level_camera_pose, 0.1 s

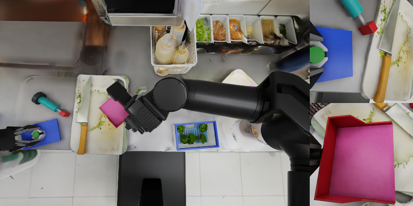R -78 601 9, -27 96 -10, 67 26 69, 18. L -498 669 -45, 62 77 15, 26 -2 -96, 44. Camera 707, 1 99 14, 100 -1 0
R480650252473596490567526569018 L375667239562577515526498404044

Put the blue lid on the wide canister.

R479651251472596491570527566000 L375667239562577515526498404031
